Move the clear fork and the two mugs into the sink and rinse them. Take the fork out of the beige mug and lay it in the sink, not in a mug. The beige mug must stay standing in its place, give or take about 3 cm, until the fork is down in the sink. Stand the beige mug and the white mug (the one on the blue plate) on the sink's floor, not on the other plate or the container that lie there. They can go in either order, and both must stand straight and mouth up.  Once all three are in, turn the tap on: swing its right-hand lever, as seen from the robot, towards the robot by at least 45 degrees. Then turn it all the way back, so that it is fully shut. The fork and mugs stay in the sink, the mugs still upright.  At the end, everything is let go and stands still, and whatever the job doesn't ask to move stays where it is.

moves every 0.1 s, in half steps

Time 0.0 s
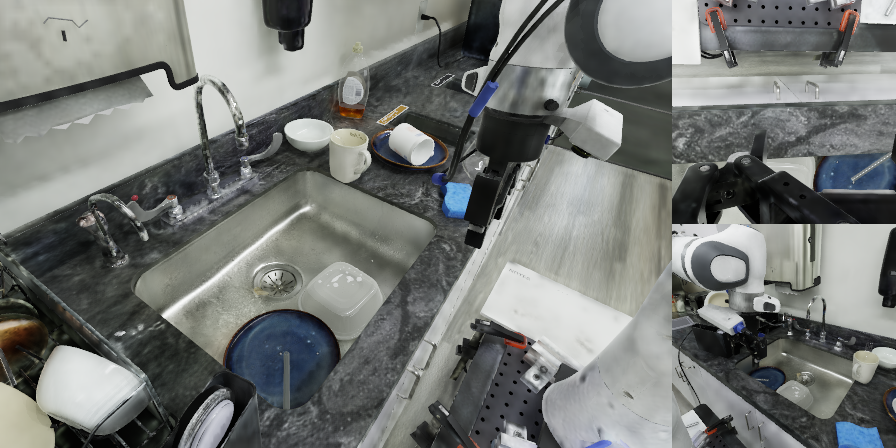C541 R557585345503599484441489420087e648498282

R488500529502500502500
R475500558504500504500
R459500603505500506500
R446500640505498506500
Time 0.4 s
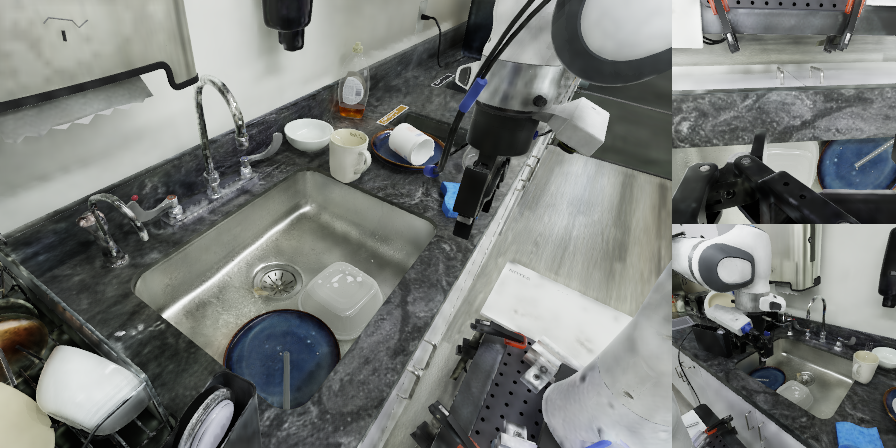C541 R553586351499599486441488420087e645495286

R440500664505498506500
R435502677506498504500
R435504681508498503500
R432504683510496505500
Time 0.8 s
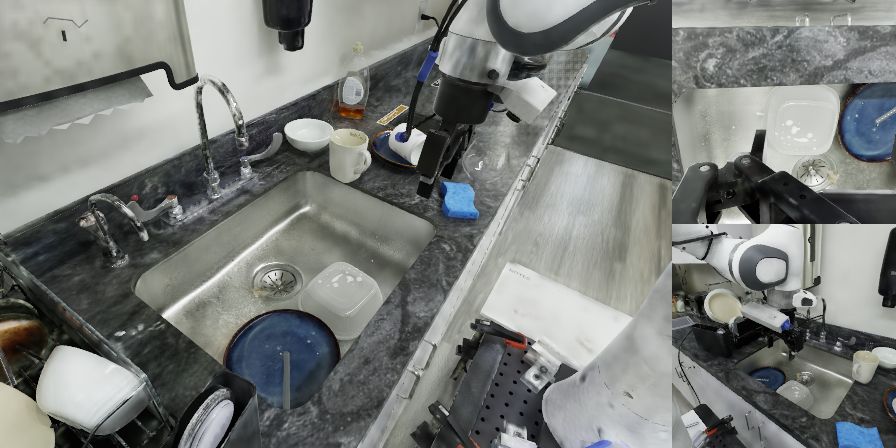C541 R545586371493599489441488420087e633488296

R432504683511496507500
R433502681513496509500
R429502679515496515495
R425500674518496522495
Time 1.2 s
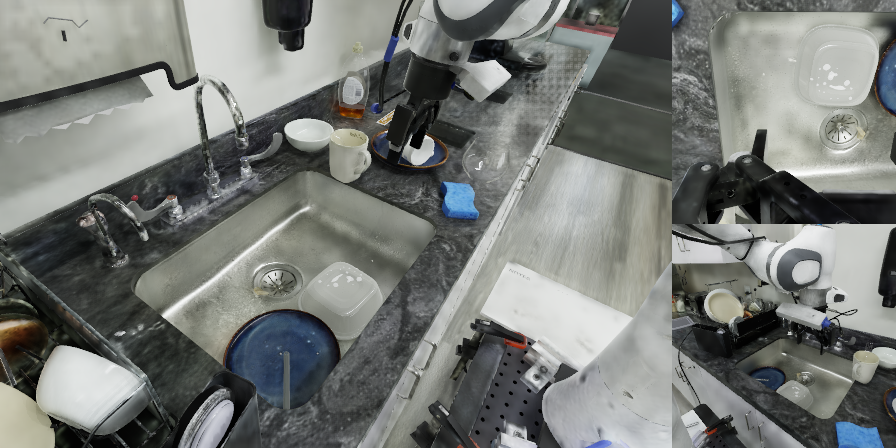C541 R535586399487599498443491419084e616484311

R423500674522496526490
R425500672526496530494
R425500672533494537487
R425500672539494541492
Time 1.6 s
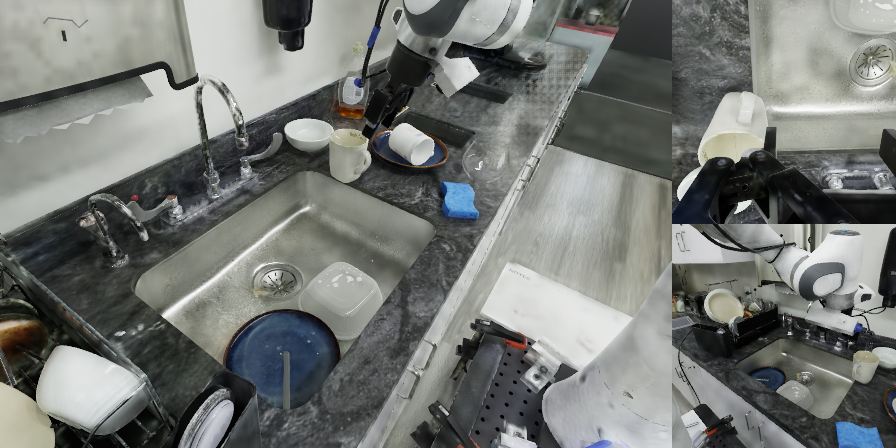C541 R526586420472596510445492417074e605484320

R428500667540494544487
R432500661540494544493
R440498643539496537489
R447498632536496531494
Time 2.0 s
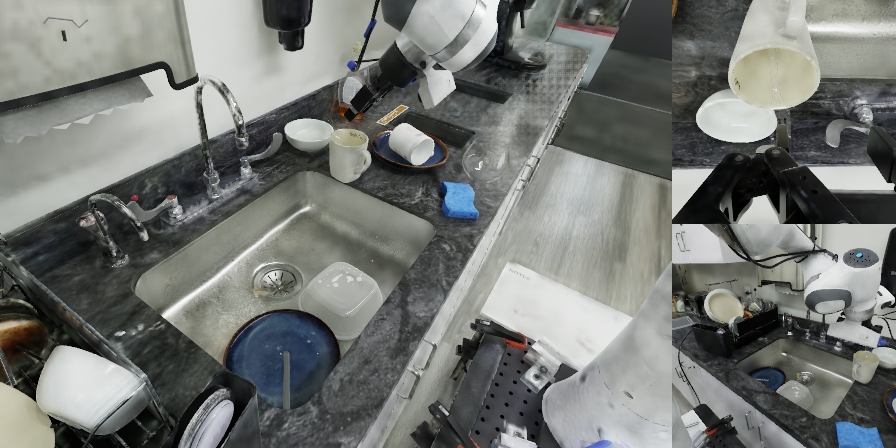C541 R516587443448581528447495415057e593488329

R464496593526496520500
R475496562517498509500
R485492537510498505500
R488488523508498503500
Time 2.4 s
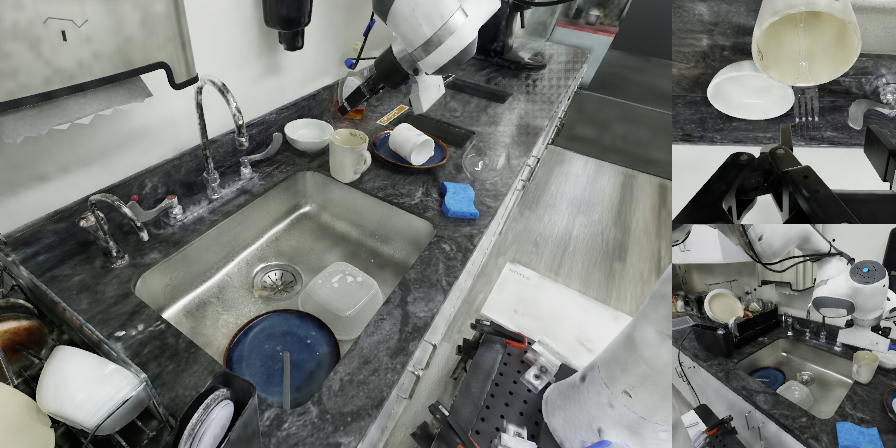C541 R513588451443576533448498414055e588491334

R491488517506498502500
R495490516
R497494514
R499498510
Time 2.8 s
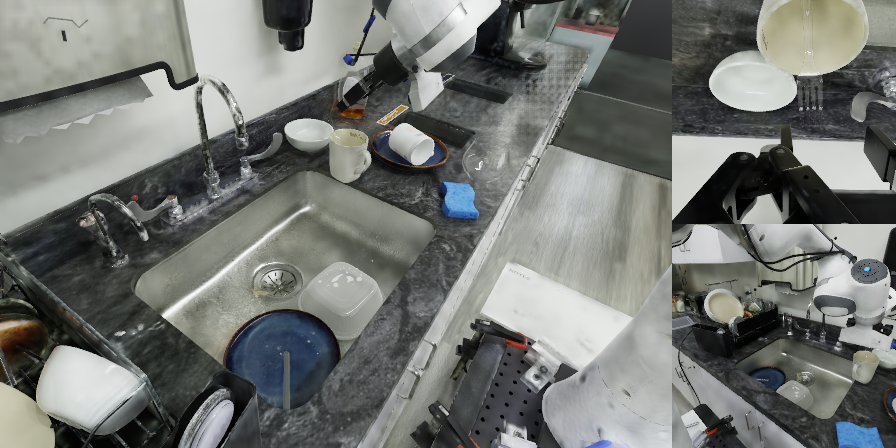C541 R512586453442575534449499414055e588491334

R498500504
hold
hold
hold
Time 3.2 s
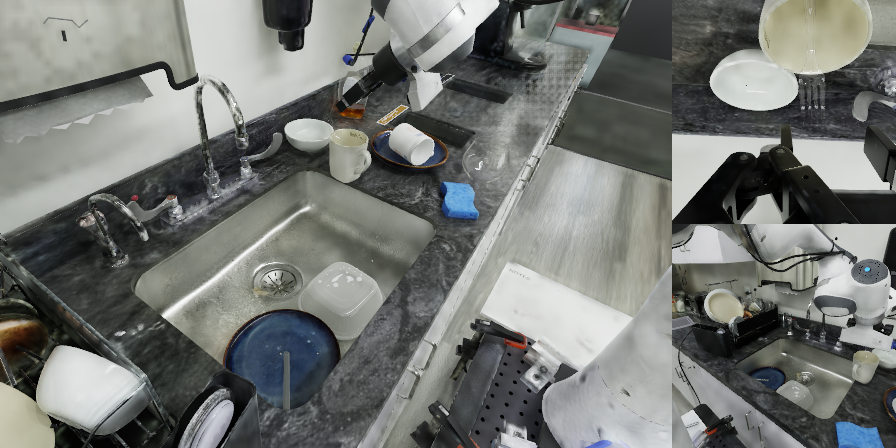C541 R512586453442574534449500414055e587491335

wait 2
R491520509
R480538518500496500500
R470558528500492500500
R463570535500490500500
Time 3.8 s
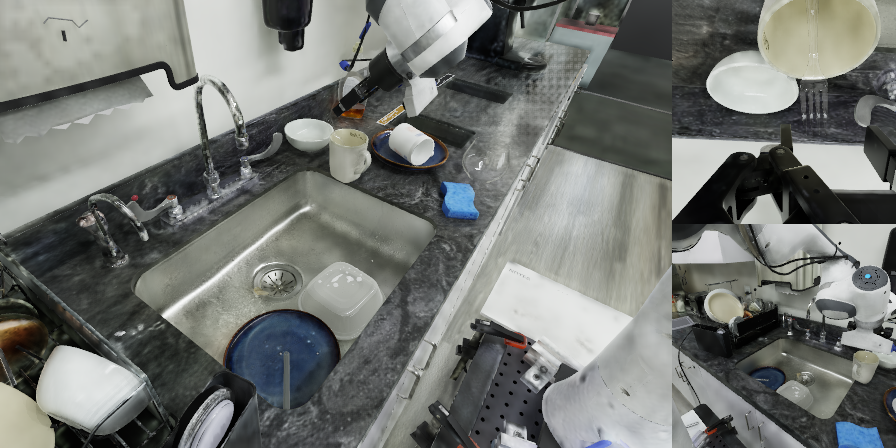C541 R510589454442574534450500413055e585493336

R461566533498492500500
R461556531498494500500
R464542525
R464532521
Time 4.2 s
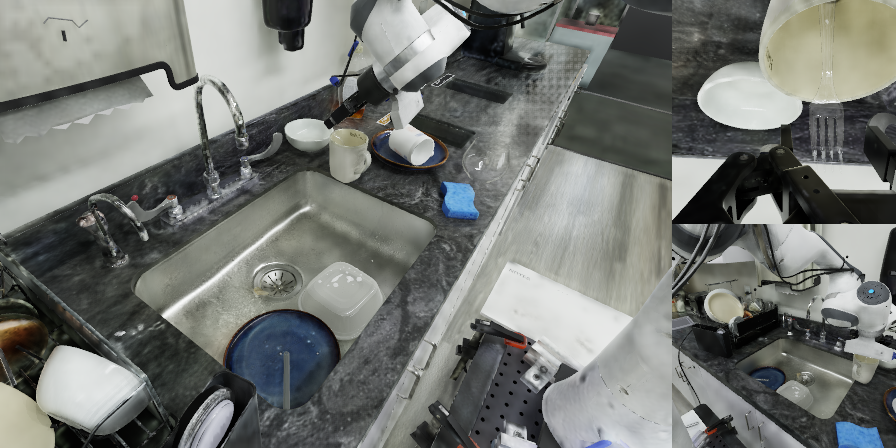C541 R505599458442575532452500412055e579498343

R475518514
R485506509
R492500505500496502460
R496496502500496502460
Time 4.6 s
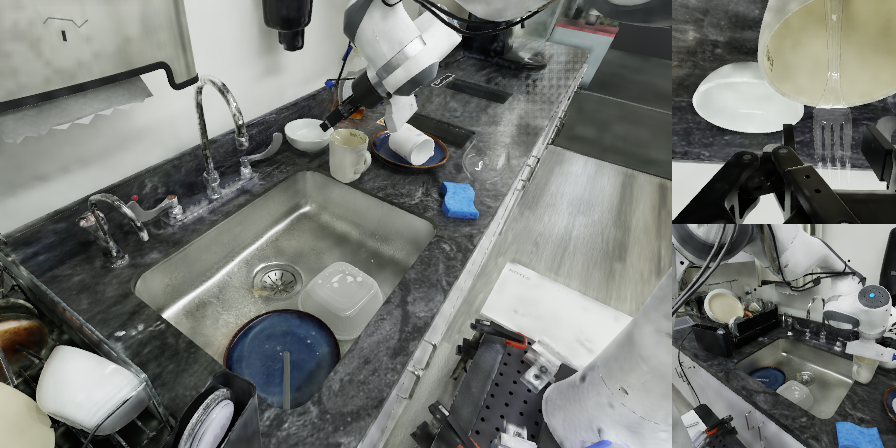C541 R503602460442575532452501412047e576500345

R496496500500496502460
R496496498498496502460
R496496498498498502469
R496498498498498502475
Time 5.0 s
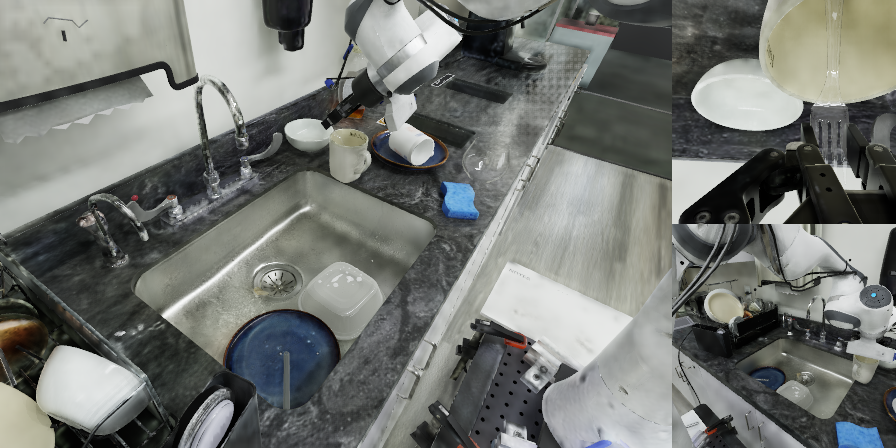C541 R502602460441574531453500412025e576500345

R494472499500498500475
R492446503500500500475
R492402503497500494490
R494368499493502489490
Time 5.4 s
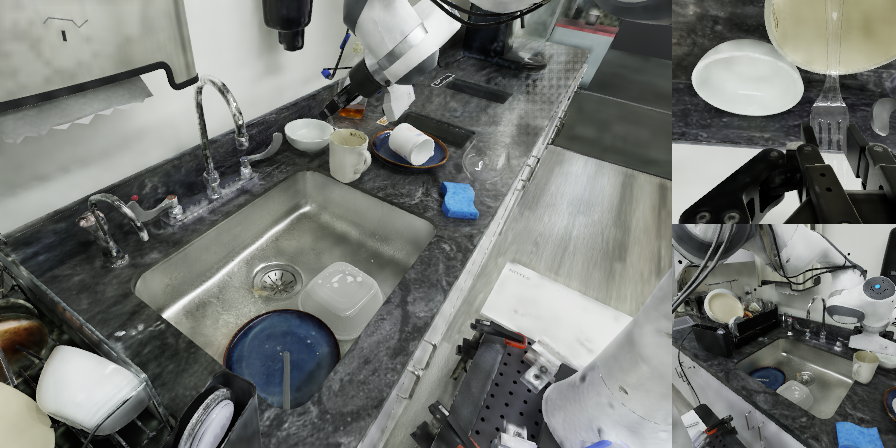C541 R500594462441575531455501411025e578499344

R502340494490502481490
R509330485488504477490
R545372464485502461490
R579418448484502447490
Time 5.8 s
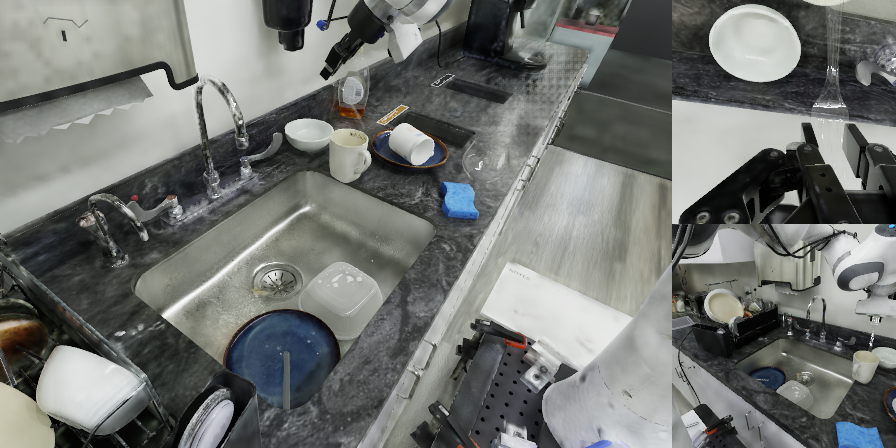C541 R501573461449582526457502410025e582495339

R589488423483502436490
R580534404484504432490
R550578388485504439490
R526604378486504447490
